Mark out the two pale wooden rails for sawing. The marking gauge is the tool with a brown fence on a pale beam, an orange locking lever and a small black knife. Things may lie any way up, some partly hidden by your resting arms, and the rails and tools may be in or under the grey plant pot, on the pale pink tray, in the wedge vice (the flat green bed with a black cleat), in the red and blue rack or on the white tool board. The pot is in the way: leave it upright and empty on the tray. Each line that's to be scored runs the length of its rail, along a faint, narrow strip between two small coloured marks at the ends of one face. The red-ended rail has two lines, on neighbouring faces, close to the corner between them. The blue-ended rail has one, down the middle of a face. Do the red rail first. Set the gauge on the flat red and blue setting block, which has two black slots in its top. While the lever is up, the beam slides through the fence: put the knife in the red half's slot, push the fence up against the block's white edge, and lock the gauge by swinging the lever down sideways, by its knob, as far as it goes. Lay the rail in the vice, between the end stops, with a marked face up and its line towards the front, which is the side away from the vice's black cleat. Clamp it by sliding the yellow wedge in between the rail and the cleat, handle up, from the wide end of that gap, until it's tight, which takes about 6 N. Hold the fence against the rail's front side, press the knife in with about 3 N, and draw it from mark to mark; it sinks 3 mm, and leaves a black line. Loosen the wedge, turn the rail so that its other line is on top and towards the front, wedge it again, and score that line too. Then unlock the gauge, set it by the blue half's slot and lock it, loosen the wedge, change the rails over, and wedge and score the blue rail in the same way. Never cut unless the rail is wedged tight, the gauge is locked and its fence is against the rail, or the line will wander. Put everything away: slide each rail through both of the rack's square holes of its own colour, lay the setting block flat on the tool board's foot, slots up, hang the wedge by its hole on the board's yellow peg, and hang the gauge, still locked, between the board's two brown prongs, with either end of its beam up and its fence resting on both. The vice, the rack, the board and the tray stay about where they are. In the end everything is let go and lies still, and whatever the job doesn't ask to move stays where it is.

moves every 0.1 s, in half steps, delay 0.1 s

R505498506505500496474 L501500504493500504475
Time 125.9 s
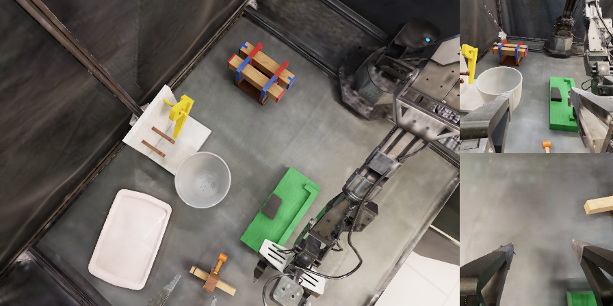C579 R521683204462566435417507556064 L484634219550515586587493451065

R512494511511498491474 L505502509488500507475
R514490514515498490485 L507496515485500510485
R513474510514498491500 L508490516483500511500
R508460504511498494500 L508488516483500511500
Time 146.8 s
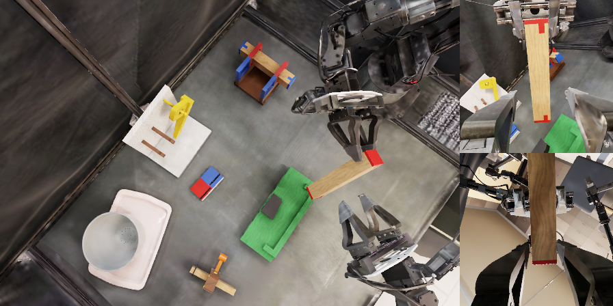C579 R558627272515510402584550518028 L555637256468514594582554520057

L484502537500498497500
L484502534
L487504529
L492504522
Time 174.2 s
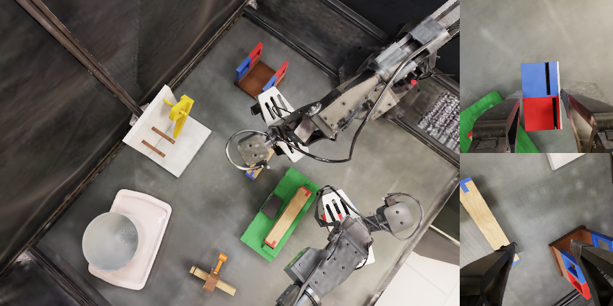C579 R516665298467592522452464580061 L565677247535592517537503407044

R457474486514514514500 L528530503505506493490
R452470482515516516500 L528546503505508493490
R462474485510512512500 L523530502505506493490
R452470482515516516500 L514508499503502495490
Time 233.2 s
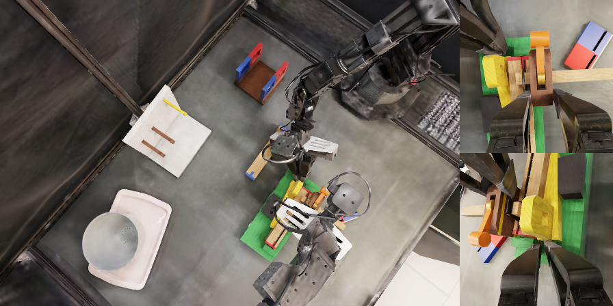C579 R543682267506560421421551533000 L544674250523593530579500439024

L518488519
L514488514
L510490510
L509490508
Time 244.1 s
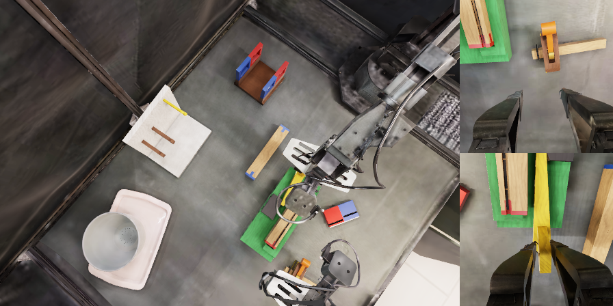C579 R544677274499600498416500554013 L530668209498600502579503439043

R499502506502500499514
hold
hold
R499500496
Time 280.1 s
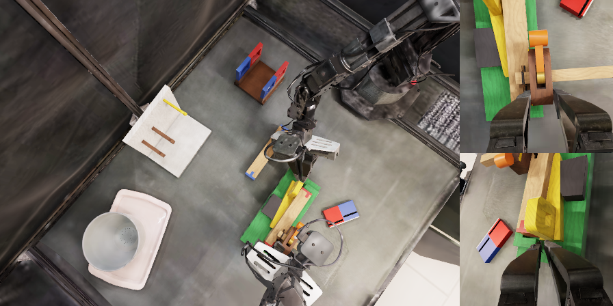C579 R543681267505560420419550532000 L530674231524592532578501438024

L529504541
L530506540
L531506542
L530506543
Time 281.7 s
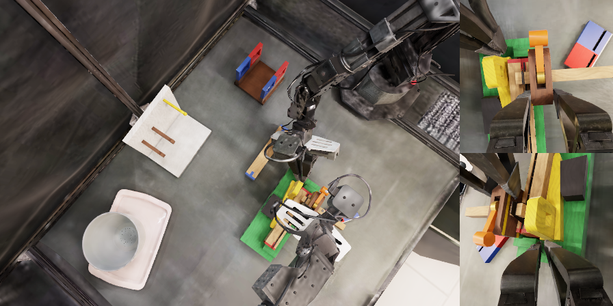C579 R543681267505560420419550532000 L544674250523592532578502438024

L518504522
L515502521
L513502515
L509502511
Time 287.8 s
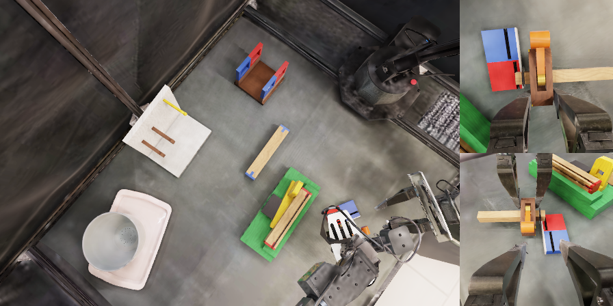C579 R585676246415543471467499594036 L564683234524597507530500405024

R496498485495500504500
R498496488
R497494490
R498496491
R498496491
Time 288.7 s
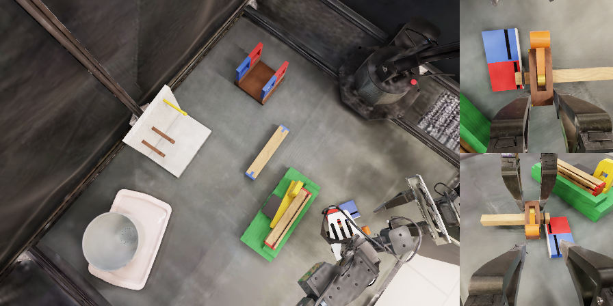C579 R585676244414541470467500594036 L564683234524597507530500405024

hold
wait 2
L499500506496496511490
L500500510494492521490
L499512511492490528490
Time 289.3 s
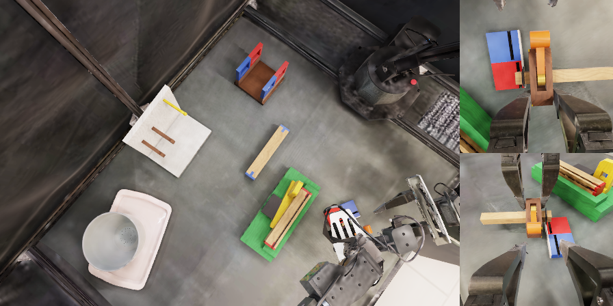C579 R585676244414541469467500594036 L564680235522597508531500405024

L498522504492494522490
L499522496495498512490
L499520493497500505490
L499522493
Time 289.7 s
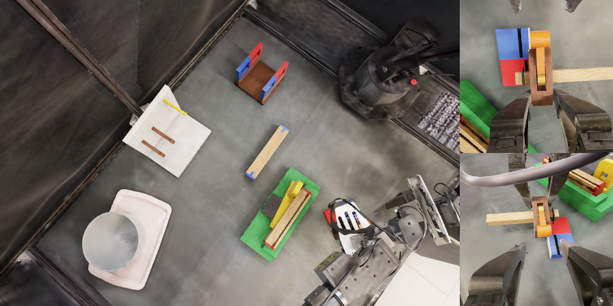C579 R585676244414541469467500594036 L564680237513599505535500406024

L499522493
L501522492
L501516494
L501510494
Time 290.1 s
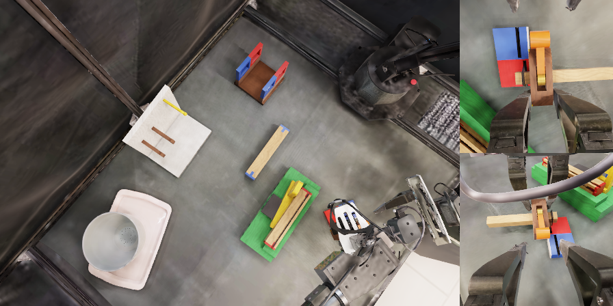C579 R585676244414541469467500594036 L564682237512599505535500406024

L500504497
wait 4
L498502504
L497502505
L496506508
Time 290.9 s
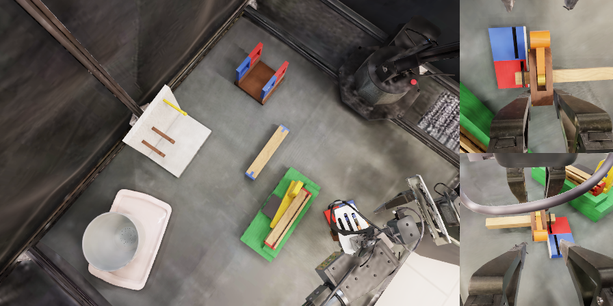C579 R585676244414541469467500594036 L564683236511599504535500406024

L496504511
L496502514
L494500515
R477512498500496500500 L495500512
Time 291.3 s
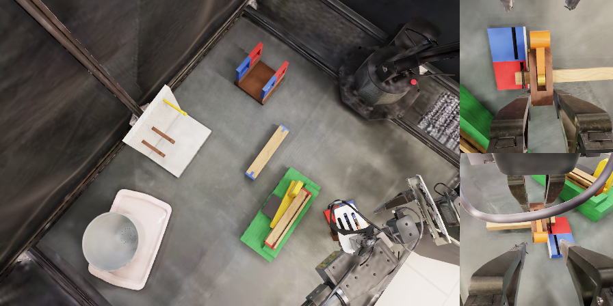C579 R585676244414541469467500594036 L564683236511599504535500406024

R462520498 L495500512
R457524501501496502500 L495498512
R460522502 L493502511503500495490
R467518498 L492504512505500491490
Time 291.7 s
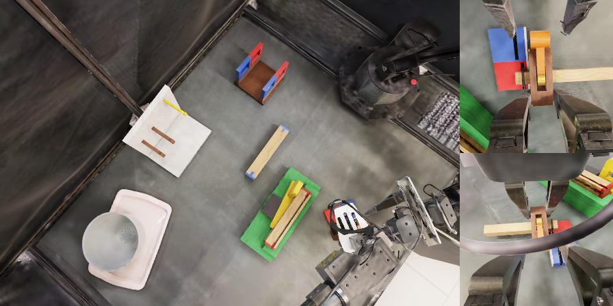C579 R580678242415541467465502594036 L564684237511599504535500406024

R470516498 L491504508504500489490
R474514500 L491498505505500491490
R478514502 L491498505504498492490
R487510506 L488502504506498485490
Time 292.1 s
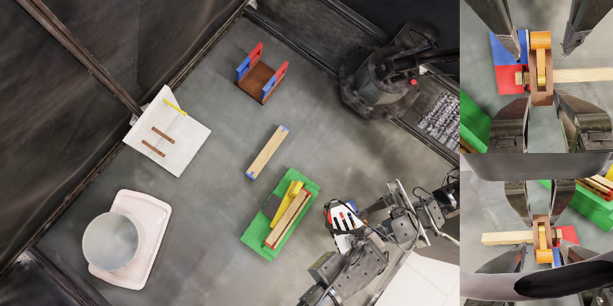C579 R576680241415541467464502593036 L565685237517598507534500406024

R491506508 L487506503509500477490
R495504507 L487508503510500474490
R495504507 L488508502509498477490
R495504507 L488506502505498488490
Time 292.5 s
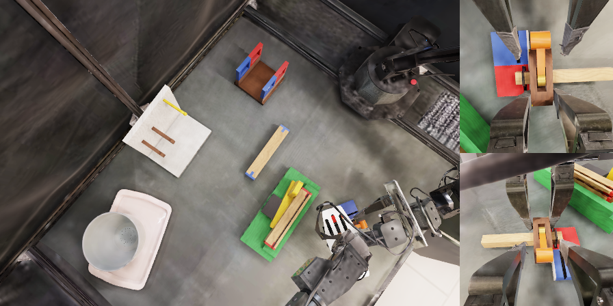C579 R575681241415540467464502593036 L564687237529595511534501406024

R496504508 L488504502
R497502505 L490502503
R497502505 L488504502
L488504502
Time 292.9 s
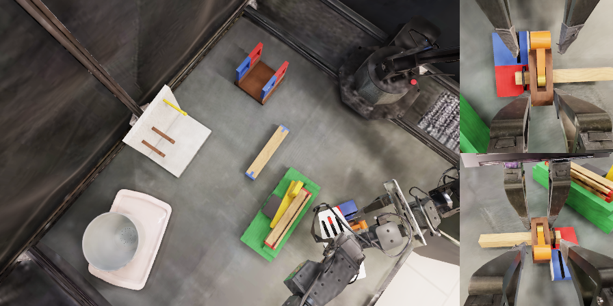C579 R575681241415540467464501593036 L564687237533593513534501406024

L488504502
L490502503
L490504500
L491504502
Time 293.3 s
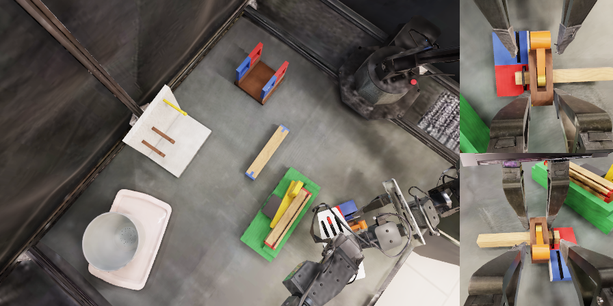C579 R574681242415540467464500593036 L564687237534593513534501406024

L493502501
L494502502
L495502504
hold
L497502503
L492522496497500505490
L484540490495500509490
R502500499499498498464 L484540490495500509490
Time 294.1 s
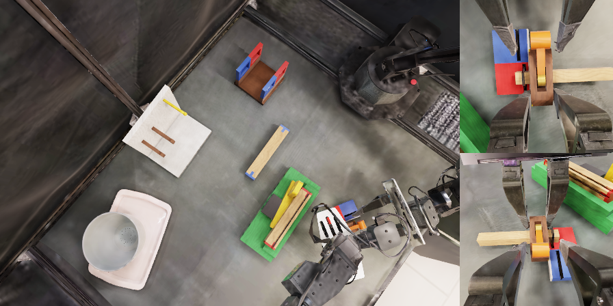C579 R574681242415540467464500593036 L563687237534593513534501406024

R502500499499498498464 L485536491495500509490
R500500500500500500478 L487536490495500509490
R500498503500502500484 L488536489496502508490
R501498502500502500484 L487538490496502508490
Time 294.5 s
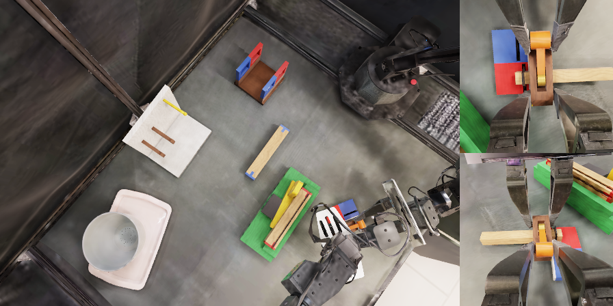C579 R575681241415541466463501593017 L563687237534593513535501406024

R500498503500500500484 L488536489494502508490
R494486499 L488536489496502508490
R491472495497500500490 L488538489496502508490
R491474495 L487536490496502508490
R488474492 L488536489495502509490
R487474490 L488536489495502509490
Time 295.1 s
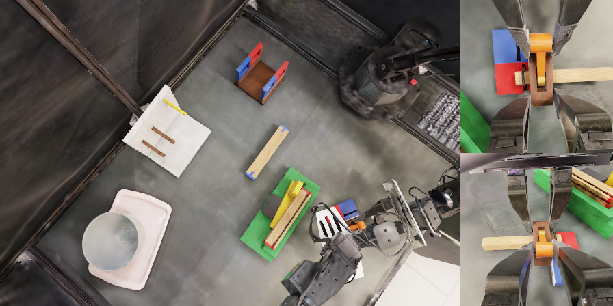C579 R574679241415541466463501593017 L563687238534593513535501406024

R484472490 L488538489495502509490
R488476492 L490538488495502507490
R490480490 L490538488495502507490
R488482489 L489538486494502508490
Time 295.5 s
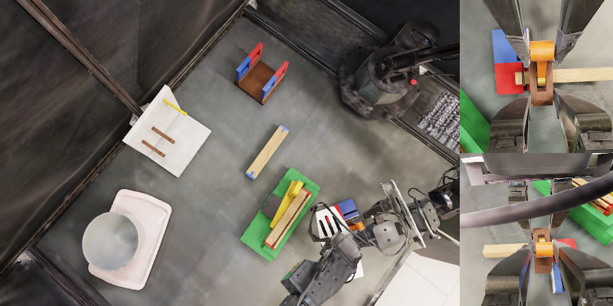C579 R572677240415541466463501593017 L563687238533593513535501406024

R486480486 L490536488495502509490
R483478485 L491536486495502507490
R483480485 L490538485495502509490
R487482487 L491536486495502507490
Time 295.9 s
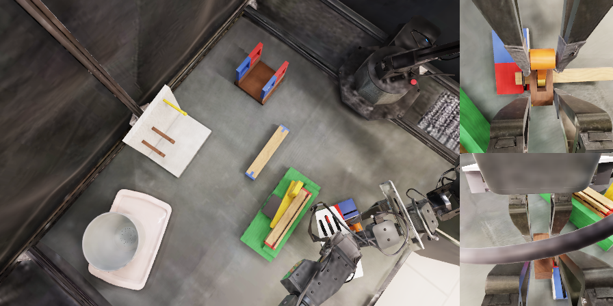C579 R570676240415541466463501593017 L563687238533593513535501406024

R491484489 L490538485495502509490
R495486491 L491536486495502507490
R495486491 L490538485495502509490
R495486491 L491536486495502507490
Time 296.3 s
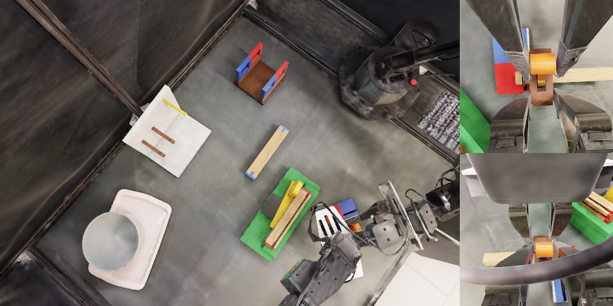C579 R569675240415541466463501593017 L563687238533593513535501406024

R498488491 L491538486496502508490
R499490493 L491536486495500507490
R501490494 L490538485494500508490
R502490493 L490536485494500508490
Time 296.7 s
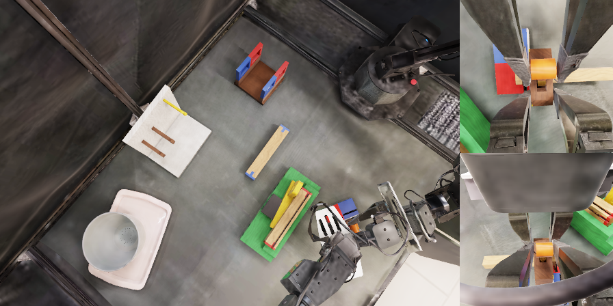C579 R568675239415541467464500593017 L563687238533593514534501406024

R503492495 L490538485494500508490
R503492495 L492536484494502508490
R503492495 L492536484494502508490
R503494495 L492536484494500508490
R503494495 L492536484494500508490
R503498497498500501520 L498518488496500508490
R503502503500500500520 L505496493496498508490
R529494513503500500515 L506500492496498508490
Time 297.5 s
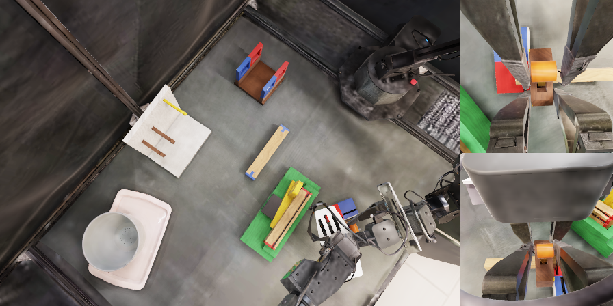C579 R568673239415540467464502593027 L562687238532594513535501406024

R552500529507500499500 L512500493
R567504531509498498500 L517500489
R564510531509498498500 L520502481
R557518528510500497500 L522502477
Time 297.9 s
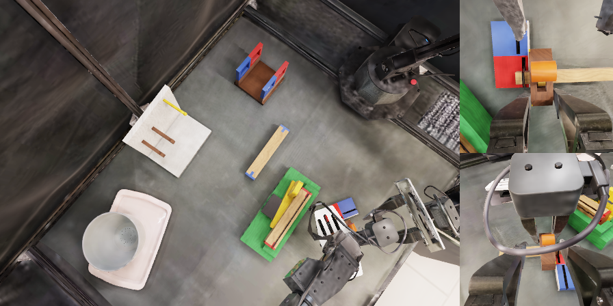C579 R576667241415538465464504593035 L561687238528595512536501407024

R553520527509502498500 L524502473
R553522527509500498500 L524502473
R551522525510500500500 L524502473
R534524519510500500500 L523484474
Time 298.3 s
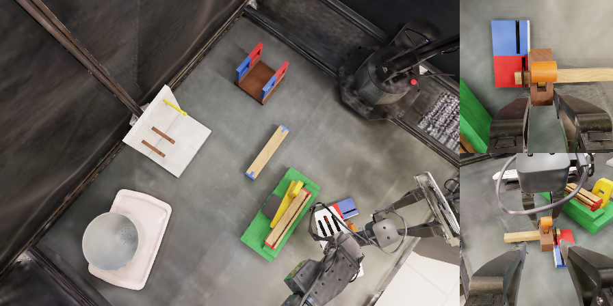C579 R586666244415539465464505593035 L561687238528595513537502407024

R516526513510500500500 L523466474
R502530512510500500500 L540462483
R498530510510500500500 L558460492502504496490
R495530509510502500500 L559468496502504493490
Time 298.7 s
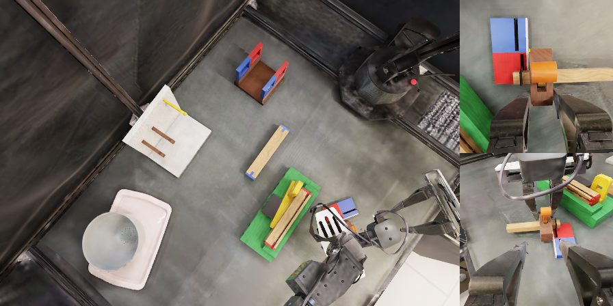C579 R589665245415539465464505593035 L561684237526596512537501407024

R495530509510502500500 L556486493502504496490
R498526507508500501500 L553490495
R497518505 L555492494502504496490
R497512505 L551490492501504494490
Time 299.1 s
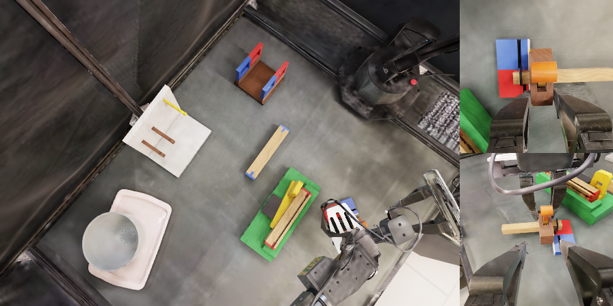C579 R590668245415541466464503593035 L566683239526596512537502407024

R497506505 L546490490501504494490
R497504505 L541494487502504496490
R497502503 L537500485502502496490
R497500503 L536504484503502495490
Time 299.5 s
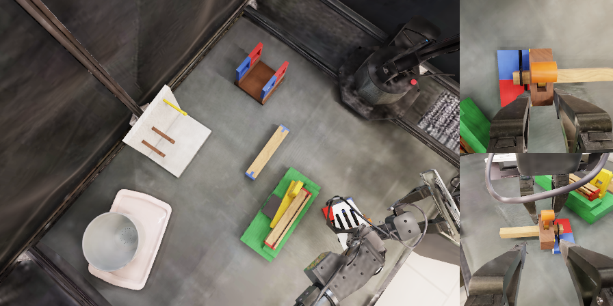C579 R589669246415541466464501593035 L569683241526596512537501407024

L534504485502504493490
L533500483501504494490
L529496484
L527492486
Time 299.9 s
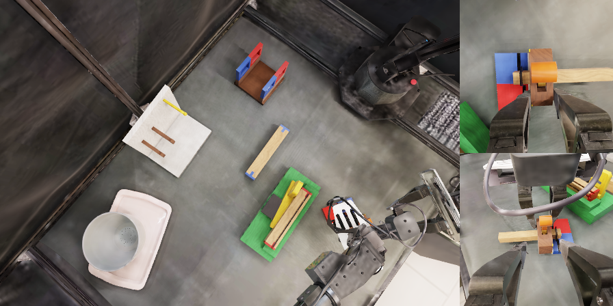C579 R589669246415541467464501593035 L570685241527596512537501407024

L527490486502504496490
L527490486503504495490
L527492486503504495490
L525492487
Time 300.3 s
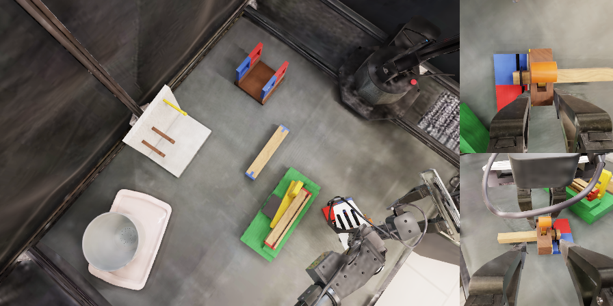C579 R589669246415541467464501593035 L570685240527595512537501407024

L518492490
L509498495
hold
hold
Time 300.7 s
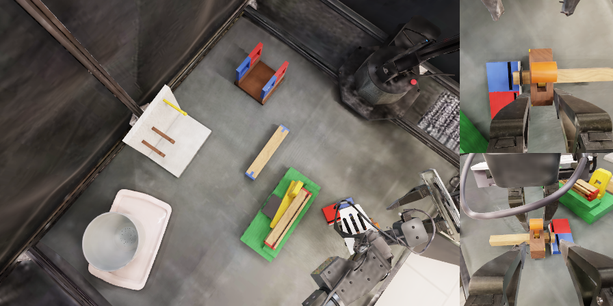C579 R589669246415541467464501593035 L573684239529595513535502406024

hold
hold
R508510472500500500465
R517518445500500500465
R521522431499500498479
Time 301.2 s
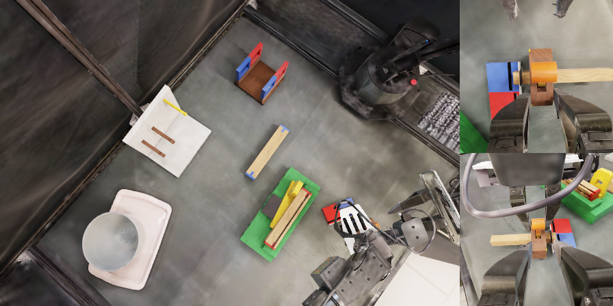C579 R590670244415541467464500593011 L573684239529595513535502406024

R525524423
R527524419
R526524422
R522524420
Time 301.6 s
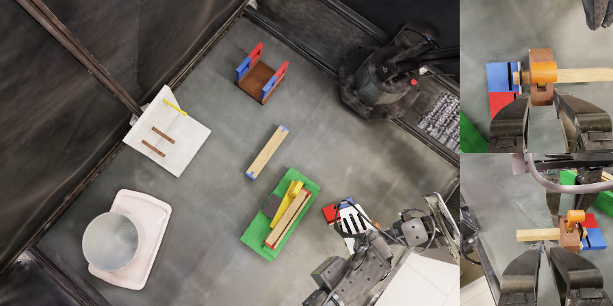C579 R593674232415541467464500593000 L573684239529595513535502406024

R518526418
R516522428
R495518447
R480516462
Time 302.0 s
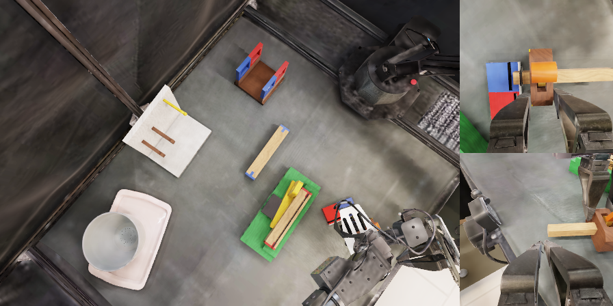C579 R595679221415541467464499593000 L573684239529595513535502406024

R469514471
R469512478
R476508481
R489504486
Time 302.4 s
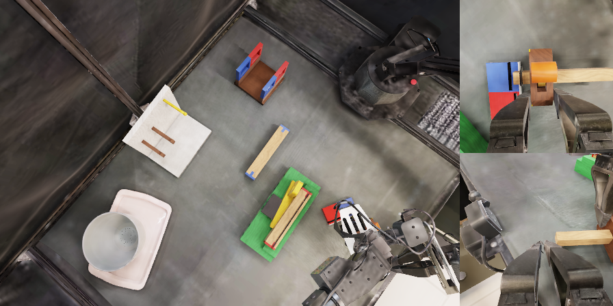C579 R590682217415541468464499593000 L573684239529595513535502406024

R493504488
R491504489
R488506489
R484506490
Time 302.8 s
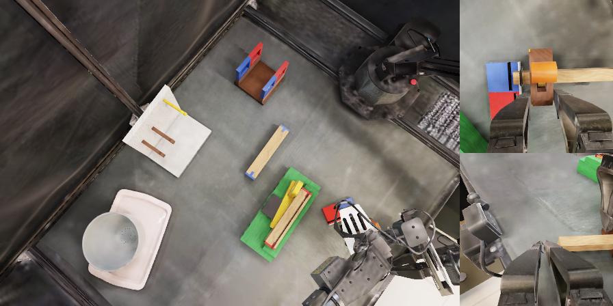C579 R588683216415541467464499593000 L573684239529595513535502406024

R487508490
R490506490
R496504493
R499502493
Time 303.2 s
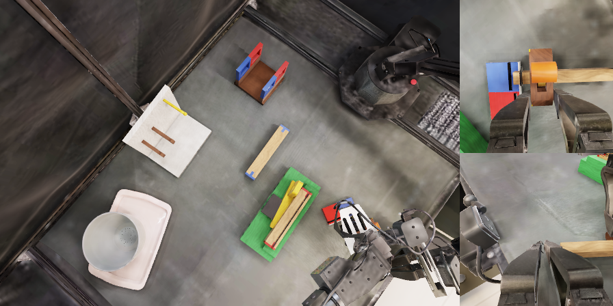C579 R585684215415541467464499593000 L573684239529595513535502406024

R501500494
R502498496
R502498496
R502498496
R502498496
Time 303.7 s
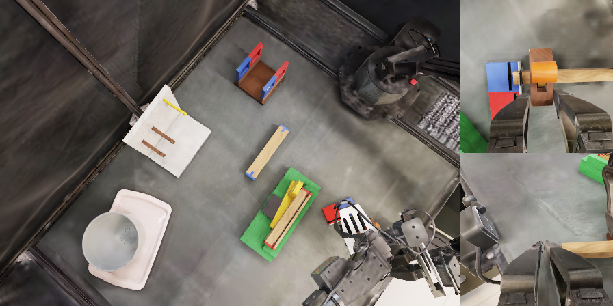C579 R585684215415541467464500593000 L573684239529595513535502406024

R502498496
R502498496
hold
hold
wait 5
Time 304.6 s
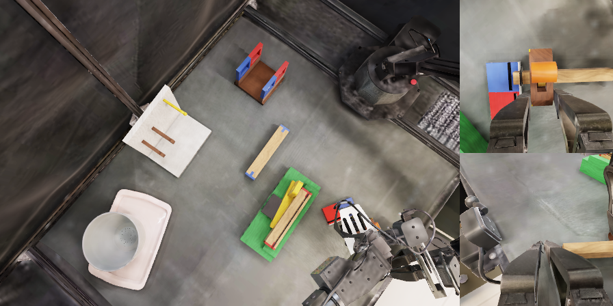C579 R585684214415541467464501593000 L573684239529595513535502406024

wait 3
R496500511
R494500521
R490500529
R490496532
R490492532
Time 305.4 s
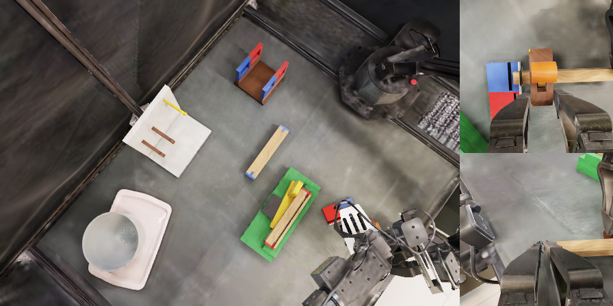C579 R585685217415541467464501593000 L573684239529595513535502406024

R490494532
R493494523
R497496515
R499496508
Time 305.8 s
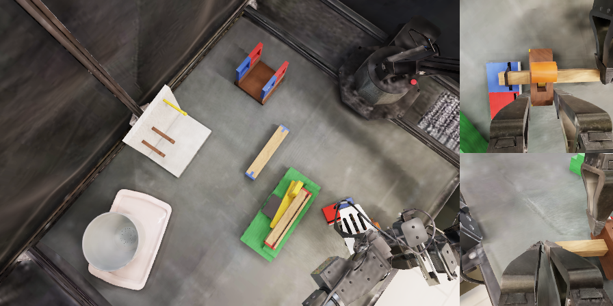C579 R583685221415541467464501593000 L573684239529595513535502406024

R499496508
R524482514
R549470519
R566460526
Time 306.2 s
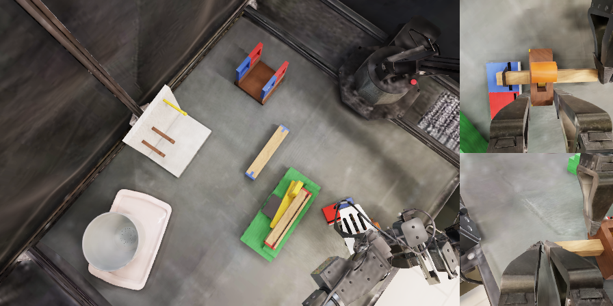C579 R584684222415541468465501594000 L573684239529595513535502406024

R569454534
R543446550
R522440565501502502500
R500448572503502500536
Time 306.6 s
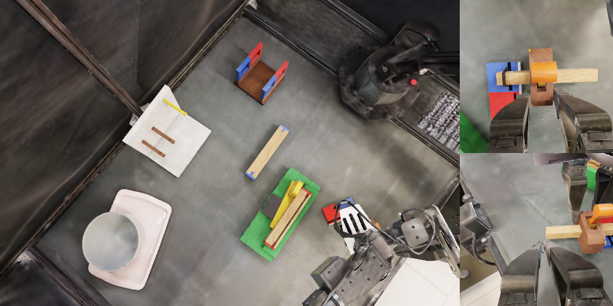C579 R594676228415541467464502593000 L573684239529595513535502406024

R490464570504500502536
R488476561504500502526
R493488539504500502507
R491496533
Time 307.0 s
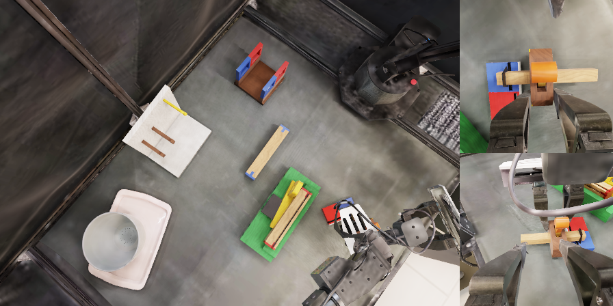C579 R592669238415541468465501594035 L573684239529595513535502406024

R490504532
R490504532
R492504525
R493504523
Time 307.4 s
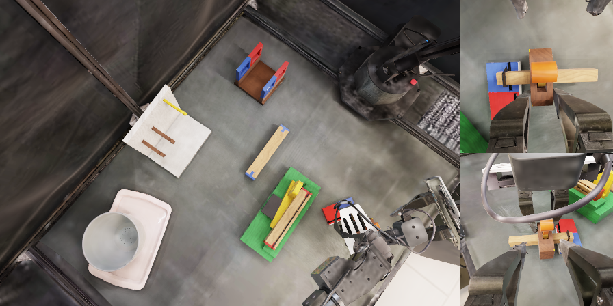C579 R590669243414541468466501594035 L573684239529595513535502406024

R495504519
R494504521
R495504519
R495504517
